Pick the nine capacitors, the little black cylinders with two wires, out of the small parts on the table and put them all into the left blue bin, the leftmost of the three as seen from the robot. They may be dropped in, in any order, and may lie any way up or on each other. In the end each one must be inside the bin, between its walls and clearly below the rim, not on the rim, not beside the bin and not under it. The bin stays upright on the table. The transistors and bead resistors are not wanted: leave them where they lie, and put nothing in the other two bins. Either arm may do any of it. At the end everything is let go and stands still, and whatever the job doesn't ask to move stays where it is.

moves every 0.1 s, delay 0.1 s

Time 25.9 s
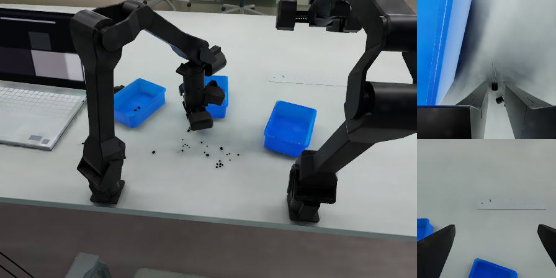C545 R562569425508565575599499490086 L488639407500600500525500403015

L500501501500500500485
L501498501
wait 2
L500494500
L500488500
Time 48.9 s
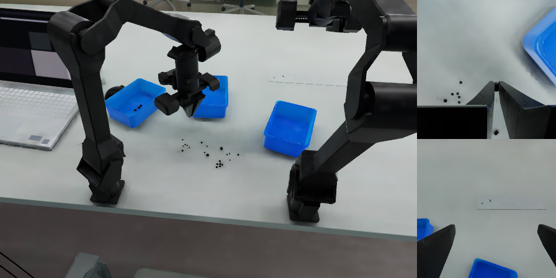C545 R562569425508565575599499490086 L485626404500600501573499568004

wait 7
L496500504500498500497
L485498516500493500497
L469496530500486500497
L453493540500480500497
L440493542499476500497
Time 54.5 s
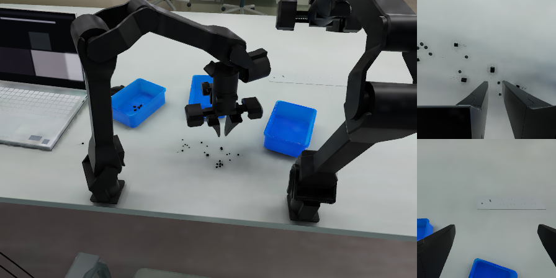C545 R562569425508565575599499490086 L508626384500600500598500520014

L501515500
L501513500
L501513500
L500514500
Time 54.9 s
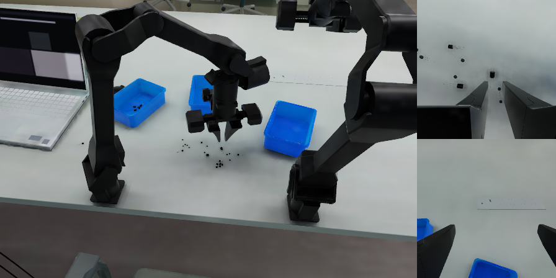C545 R562569425508565575599499490086 L508631384500600500598500520014

L500515500
L500515499
L500514499
L500510499
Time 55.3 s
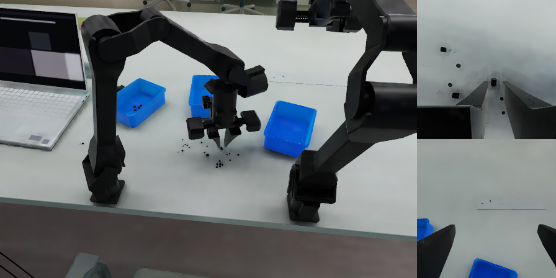C545 R562569425508565575599499490086 L508637383500600500598500519014

L500506500
L500503500500501500486
L500501500500501500486
hold
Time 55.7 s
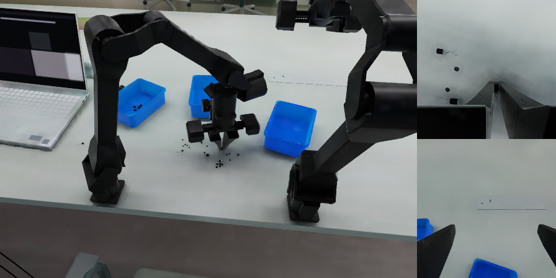C545 R562569425508565575599499490086 L508639383500600500598500519004

hold
hold
L500495500
L500488500
L499485499
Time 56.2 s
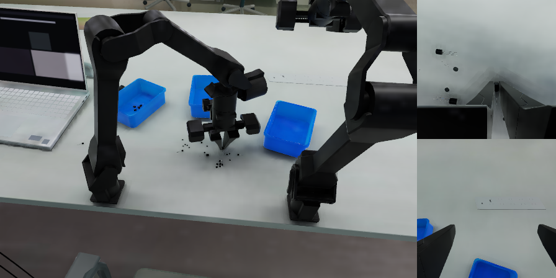C545 R562569425508565575599499490086 L508638384500600500598500519004

L499484500
L500487500
L501487499
L500486500
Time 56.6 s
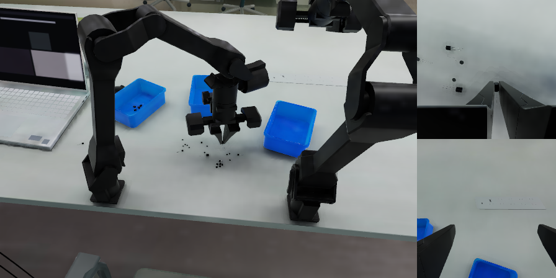C545 R562569425508565575599499490086 L508631383500600500598500519004

L500484500
L499484499
L500487499
L500493500
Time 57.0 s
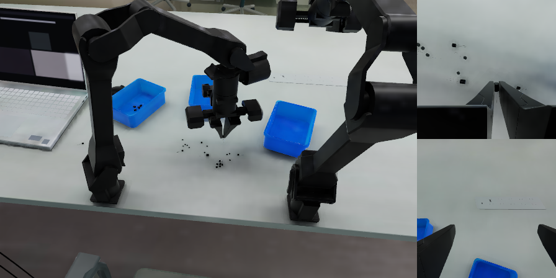C545 R562569425508565575599499490086 L508626383500600500598500519004

hold
hold
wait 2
L498500502
L494499510500499500497
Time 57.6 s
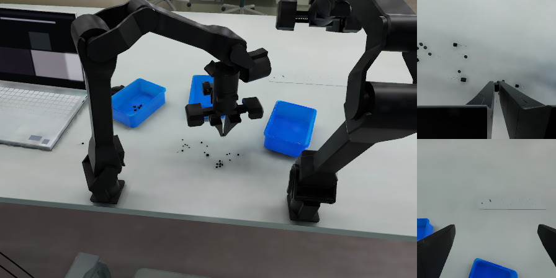C545 R562569425508565575599499490086 L508625384500600500598500519004

L488498521
L481498532501497500497
L474498540501497500497
L464497545501496501497
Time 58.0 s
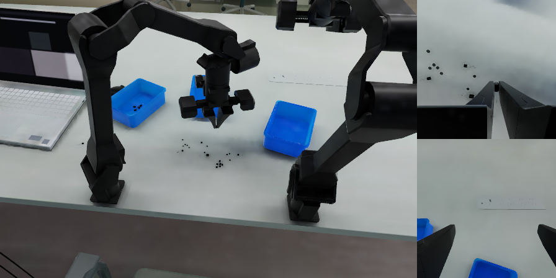C545 R562569425508565575599499490086 L501624395500600500597500523004

L457496548501496500497
L449497547500495500497
L444496544500495500497
L438497540500495501497
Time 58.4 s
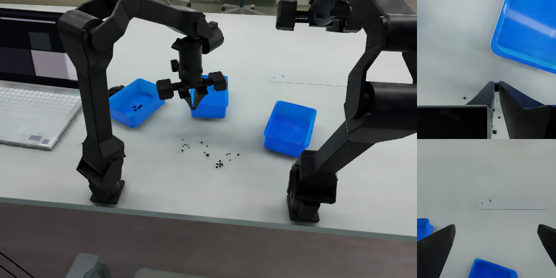C545 R562569425508565575599499490086 L484623411500600500596500528004

L435497534501496501497
L435497527501496501497
L436497519500496501497
L441496513500496501497
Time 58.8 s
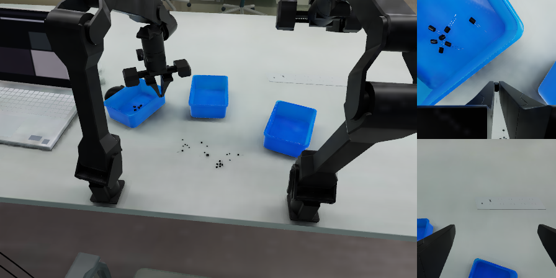C545 R562569425508565575599499490086 L456622424500600500594500535004

L448497509500497500497
L456498505500497500497
L467499502
L482500500
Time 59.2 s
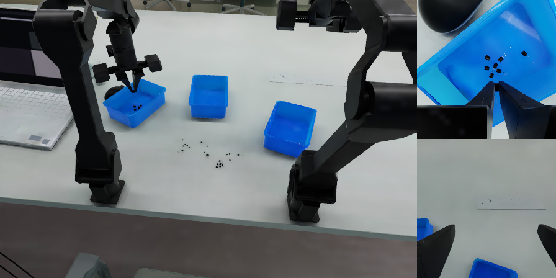C545 R562569425508565575599499490086 L438621427500600500592500539004

L493500500
hold
hold
hold
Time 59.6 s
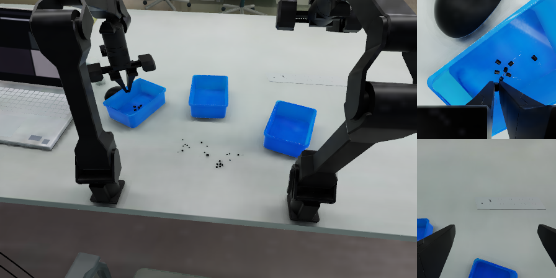C545 R562569425508565575599499490086 L436621426500600500592500539004

hold
L500498500500500500514
L500497500500500500513
L501498499500500500511
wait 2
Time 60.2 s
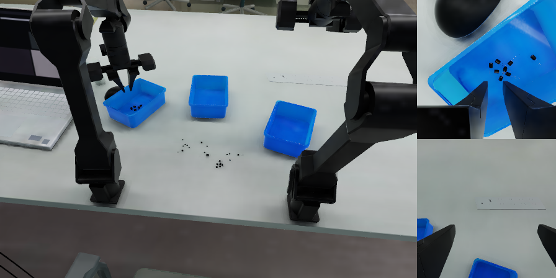C545 R562569425508565575599499490086 L436620427500600500592500538015

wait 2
L503500500500502500500
L512501499500508500500
L525503496500516500500
L538505493500524501500
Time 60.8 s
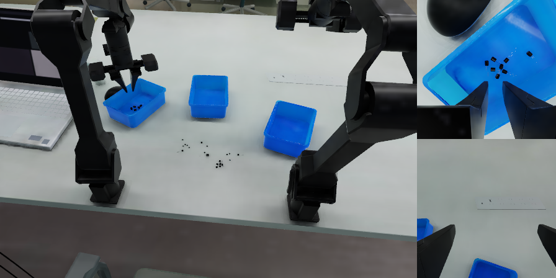C545 R562569425508565575599499490086 L441621426500600500596500529015

L548505489500532501500
L554506482500538501500
L559507476500542500500
L561508469500546501500
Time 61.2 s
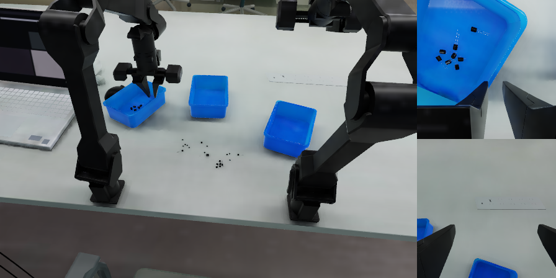C545 R562569425508565575599499490086 L461623419500600500598500479015

L560509462501548501500
L556508456501549500500
L550508452500548500500
L544508450500547501500
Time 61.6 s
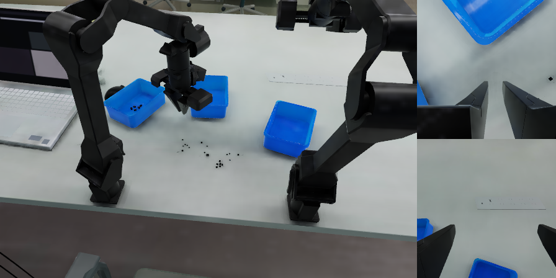C545 R562569425508565575599499490086 L484626403500600500563500423015

L536508450501544501500
L529507452501540500500
L521506457500535500500
L516505464500530500500
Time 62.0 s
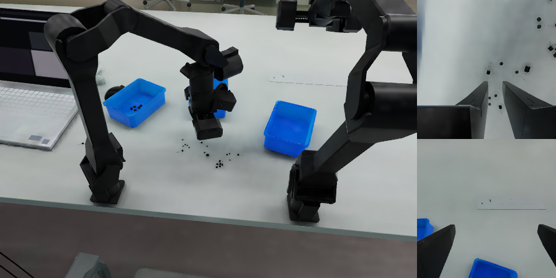C545 R562569425508565575599499490086 L496629384500600500512500401015

L510504474501522501500
L506503484501513500500
L503501494500504500500
hold
